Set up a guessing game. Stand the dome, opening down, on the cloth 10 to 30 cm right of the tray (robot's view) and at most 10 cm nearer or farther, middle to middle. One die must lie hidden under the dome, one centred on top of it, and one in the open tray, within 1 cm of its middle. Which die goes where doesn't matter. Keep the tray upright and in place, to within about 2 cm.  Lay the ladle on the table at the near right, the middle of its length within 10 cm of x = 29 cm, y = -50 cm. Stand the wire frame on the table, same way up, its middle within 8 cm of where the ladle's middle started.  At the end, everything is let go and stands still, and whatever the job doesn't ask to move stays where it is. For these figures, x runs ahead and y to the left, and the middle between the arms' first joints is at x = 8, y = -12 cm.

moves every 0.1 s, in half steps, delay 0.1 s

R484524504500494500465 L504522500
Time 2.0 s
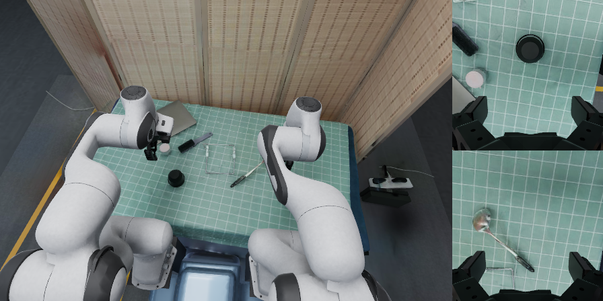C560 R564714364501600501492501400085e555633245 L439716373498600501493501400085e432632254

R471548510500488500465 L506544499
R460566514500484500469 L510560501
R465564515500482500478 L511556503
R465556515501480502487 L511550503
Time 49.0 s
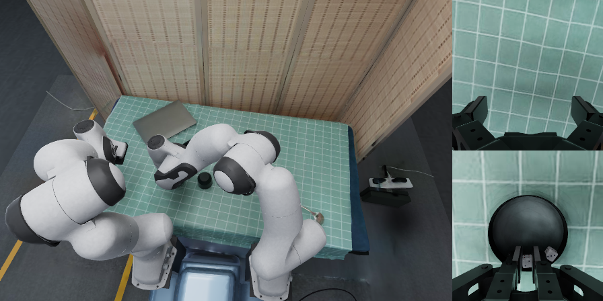C560 R441786373500600500481500402011e522651329 L386761373500600500494500400085e427624292

hold
R505480497
R510462497
R510430497
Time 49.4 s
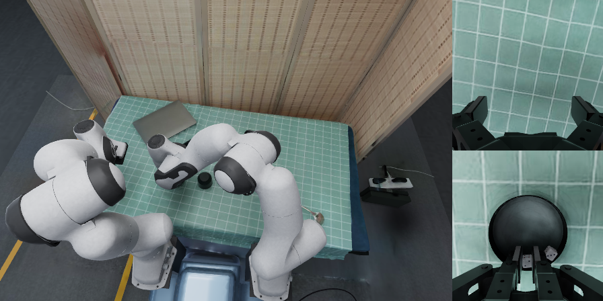C560 R441784373500600500481500402011e523650329 L386761373500600500494500400085e427624292

R507416496
R517420493
R533430493
R553456493
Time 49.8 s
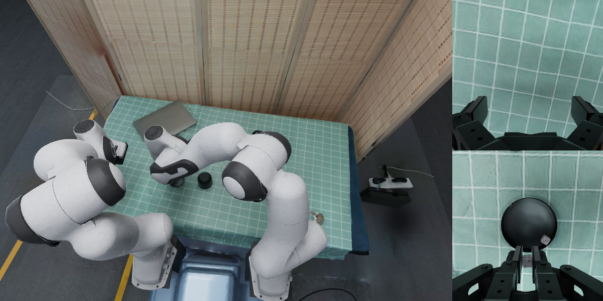C560 R444769373500600500481500402011e529642322 L386761373500600500494500400085e427624292

R561472493
R566490490
R564496491
R564498491
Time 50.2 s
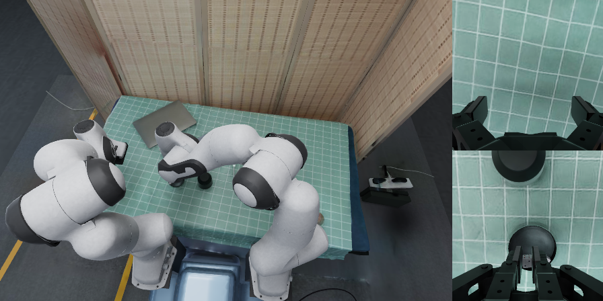C560 R456764372501600499481500402011e535636315 L386761373500600500494500400085e427624292

R564498491
R564498491
R564498491
R558498492
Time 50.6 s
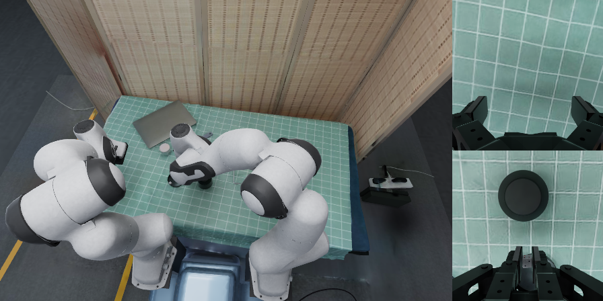C560 R469764371501600499481499402010e540631309 L386761373500600500494500400085e427624292

R549498493
R538498494
R523498496
R519498496
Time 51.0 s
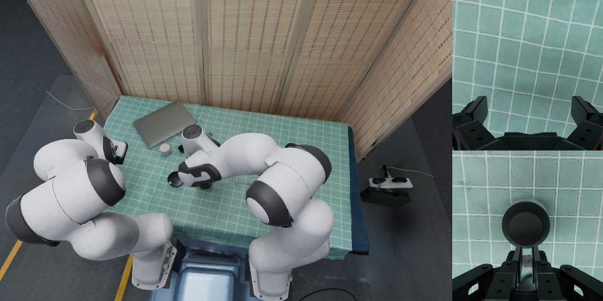C560 R478763370500600499481499402010e543629304 L386761373500600500494500400085e427624292

R520498498
R522498499
R520498498
R514498497
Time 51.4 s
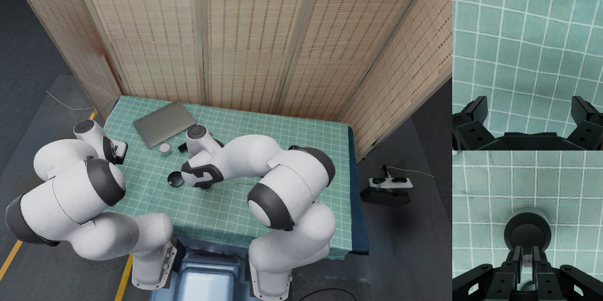C560 R482763370500600499481499402010e544628302 L386761373500600500494500400085e427624292

R516498496
R517498497
R515500498
R509500500
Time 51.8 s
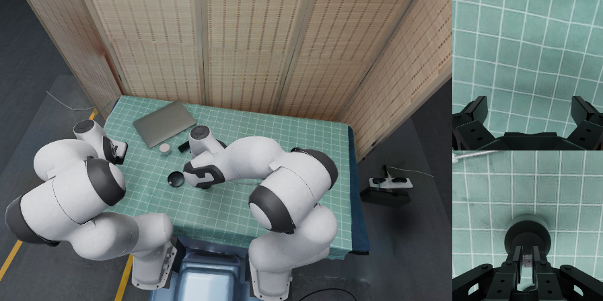C560 R485763370500600499481499402010e544628300 L386761373500600500494500400085e427624292

hold
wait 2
R500508500
R501518497
R500522500
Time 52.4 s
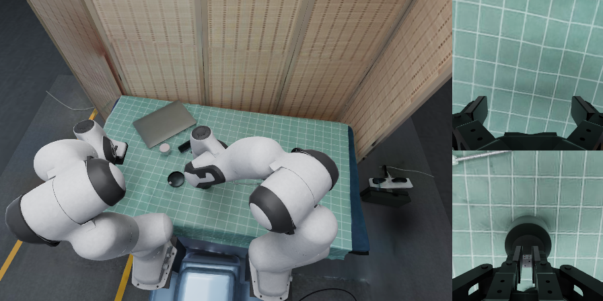C560 R485764369500600499481499402010e544628300 L386761373500600500494500400085e427624292

R500520500
R499514503
R498514501
R498518501
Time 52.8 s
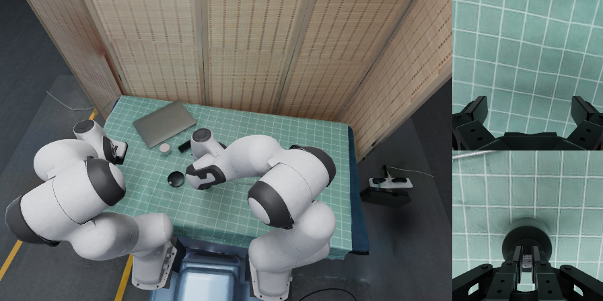C560 R486768369500600499481499402010e544629303 L386761373500600500494500400085e427624292

R498512501
R500506500
hold
R501500502502500499516
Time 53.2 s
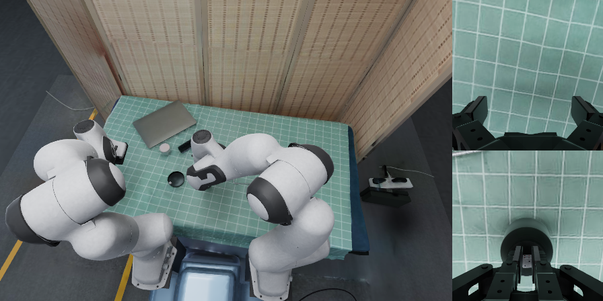C560 R485770369500600499481499402010e544629305 L386761373500600500494500400085e427624292

R501500502502500499516
R500502500502500499516
R500502500500500500507
hold
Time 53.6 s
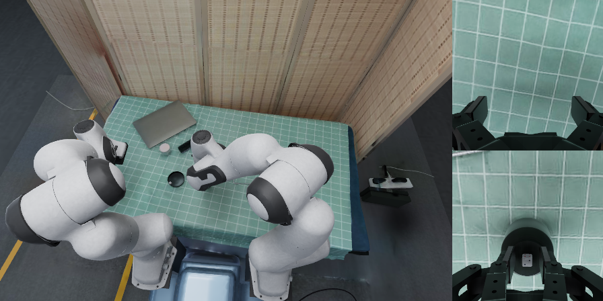C560 R485770369500600500481500402026e544629305 L386761373500600500494500400085e427624292

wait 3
R491474500500494500500
R484448500500486500500
R461452499499476498534
R444478499499470498534
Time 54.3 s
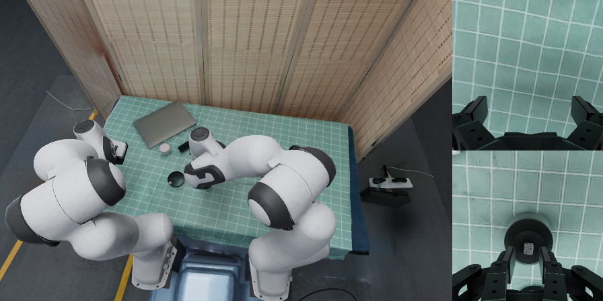C560 R483764370500600500489500401028e544629303 L386761373500600500494500400085e427624292

R433510504498466501530
R440512509500464500522
R445508508502464499513
R444512502501464497505
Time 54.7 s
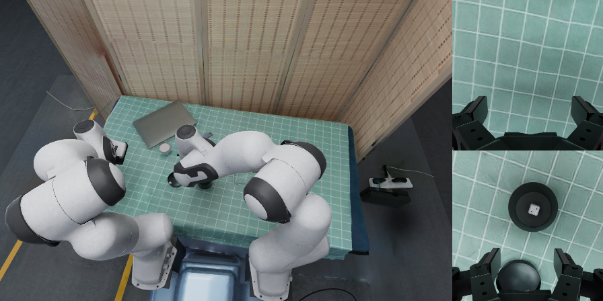C560 R470764370499600500515500401058e541631308 L386761373500600500494500400085e427624292

R447520505499464498500
R448524509499466498500
R451524507500468500500
R456520504500472500500
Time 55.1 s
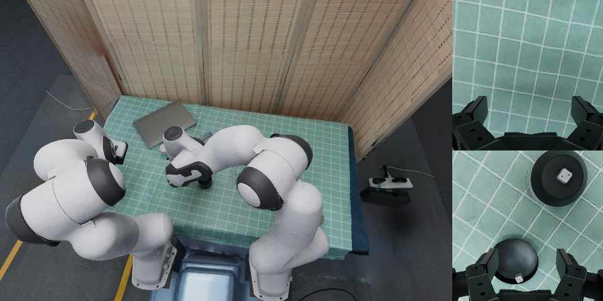C560 R459768371500600500540500408060e537635316 L386761373500600500494500400085e427624292

R465516504500478500500
R482508505501490497500
R485508502501494497500
R485506502502492499500
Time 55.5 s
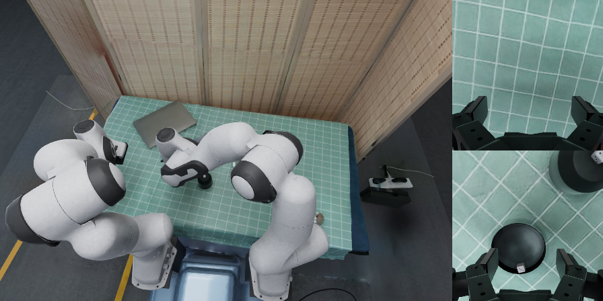C560 R452771371500600500552500414060e533639321 L386761373500600500494500400085e427624292

R480510502500492500500
R486510503500494500500
R489506504502494499500
R489504504502494499500
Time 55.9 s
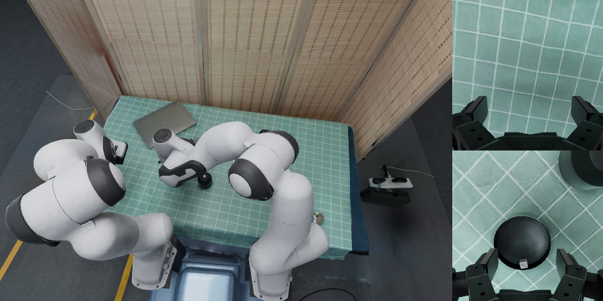C560 R449773372500600499556500417060e532641323 L386761373500600500494500400085e427624292

R486506503502494499500
R489508504499494498500
R495504503
hold
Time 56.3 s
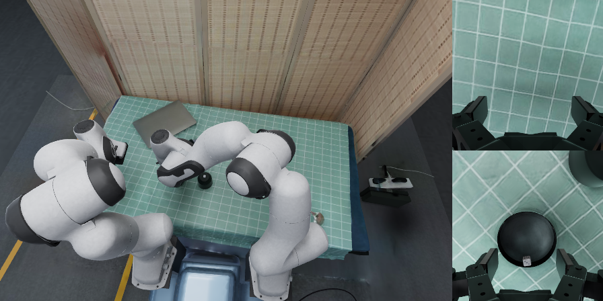C560 R447774372500600500559500420060e530643324 L386761373500600500494500400085e427624292

hold
hold
hold
hold
hold
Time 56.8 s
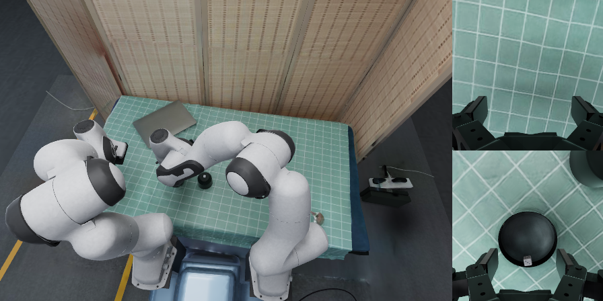C560 R447774372500600500560499420060e530643325 L386761373500600500494500400085e427624292

hold
R495508496500500500460
R491516492500500500460
R485524490500500500462
R485524495501500502472
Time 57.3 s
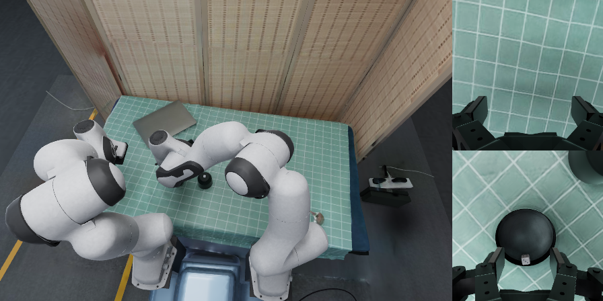C560 R446775370501600499560499420043e529644325 L386761373500600500494500400085e427624292

R490520499501500502481
R493520499500500500490
R496520500
R494522501
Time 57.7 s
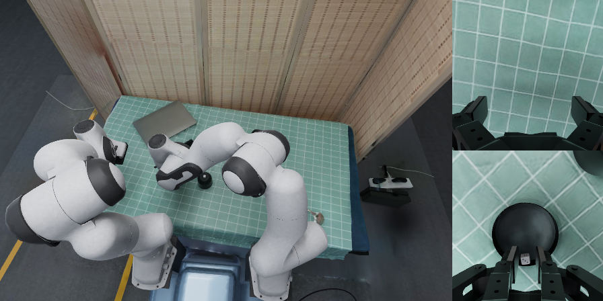C560 R444779369501600499560499420019e527646327 L386761373500600500494500400085e427624292

R495522503
R497526502
R497516502
R498514504
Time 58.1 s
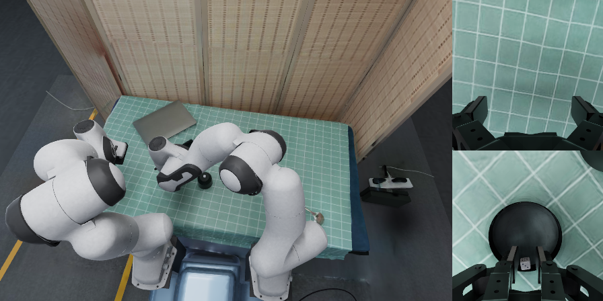C560 R444784369501600499560499420019e526648328 L386761373500600500494500400085e427624292

R498512504
R499512503
R497512502
R498508504
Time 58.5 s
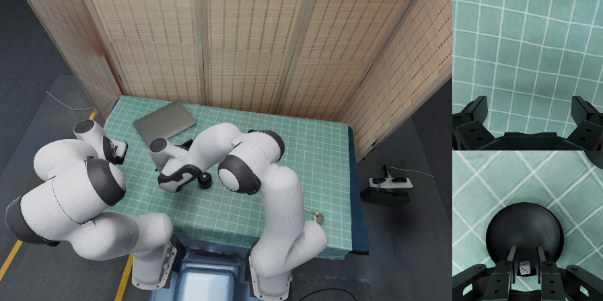C560 R444786369501600499560499420019e525649329 L386761373500600500494500400085e427624292

R496508500
R492506498
R489502497
R489500497
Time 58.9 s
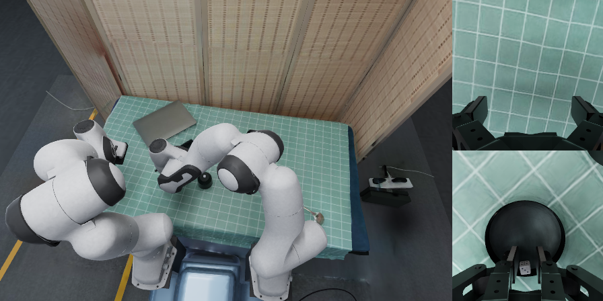C560 R443786369501600499560499420019e525650330 L386761373500600500494500400085e427624292

R495502498
R498504501
R498504501500500500481
R497504502500500500481
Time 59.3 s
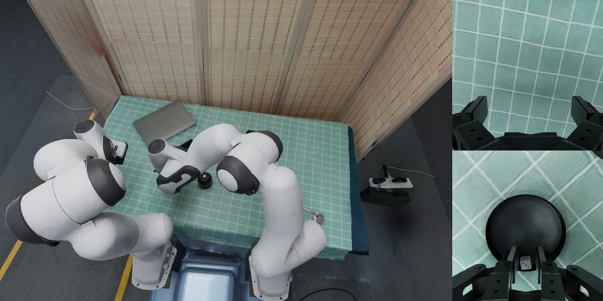C560 R442786368501600499560499420018e524650329 L386761373500600500494500400085e427624292

R497502502501500502484
R498502501501500502490
R498502501500500500490
R500502500500502500490
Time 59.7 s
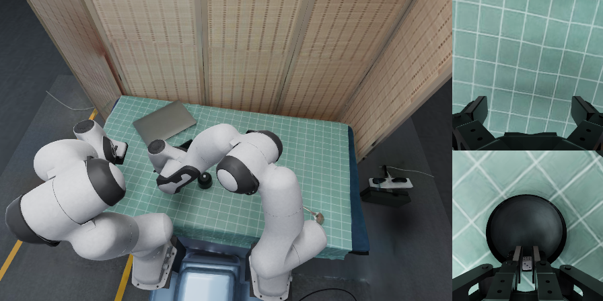C560 R442786368500600500560500420010e524650329 L386761373500600500494500400085e427624292

R502492503
R502484503
R505472504
R508468502
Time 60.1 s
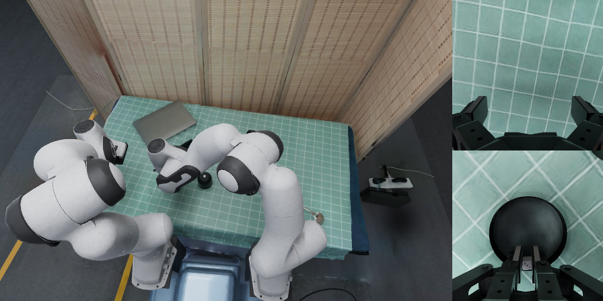C560 R442784369500600500559500419010e525649329 L386761373500600500494500400085e427624292

R505482502
R503496498
R500506496
hold
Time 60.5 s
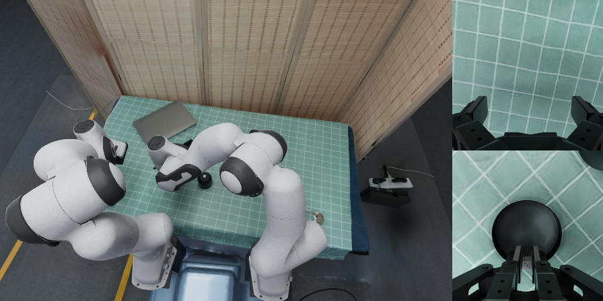C560 R443781369501600500559500419010e526647327 L386761373500600500494500400085e427624292

hold
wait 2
R511502512
R524500521
R530500524
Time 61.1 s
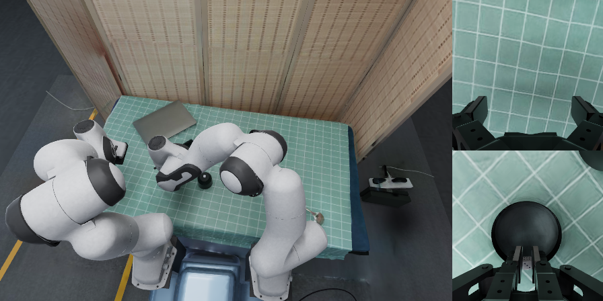C560 R444781370500600500559500419010e526647327 L386761373500600500494500400085e427624292

R518500511
R504506500
R502512499
R505516504
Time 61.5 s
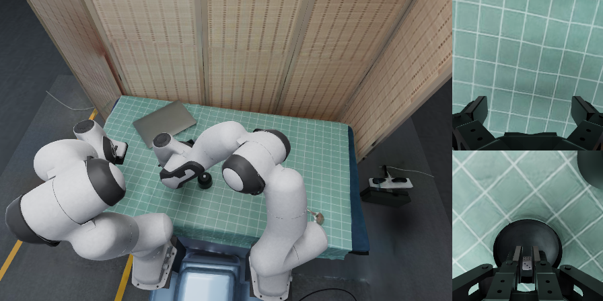C560 R447782373500600499559500420010e528647328 L386761373500600500494500400085e427624292

R506518506
R505514504
R502514503
R502510503
